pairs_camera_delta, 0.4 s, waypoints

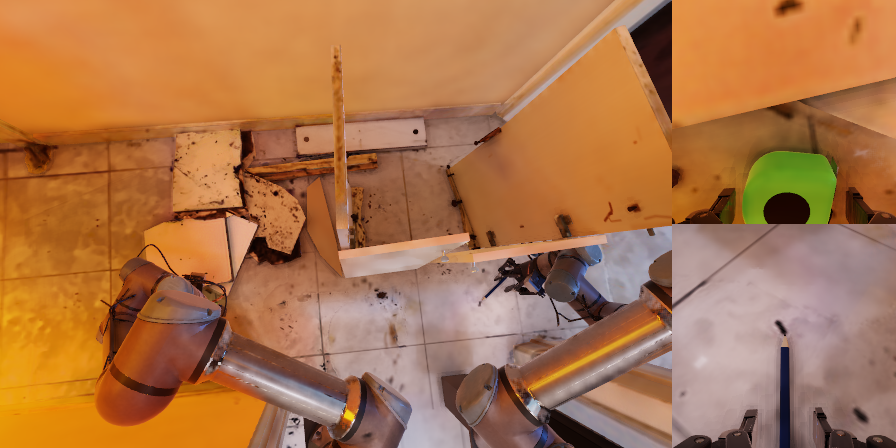R 566 201 1229, -37 41 83, -66 -74 7, 45. L -420 289 1171, -7 41 91, 99 10 3, 87. Camera 1241, 5 -14 -99

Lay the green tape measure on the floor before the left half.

R: position x=+0 y=+0 z=+0 rotation rx=-0.1 ry=+0.1 rz=+0.0 grip=+1 | L: position x=+0 y=-1 z=+5 rotation rx=+0.0 ry=+0.0 rz=+0.1 grip=+1
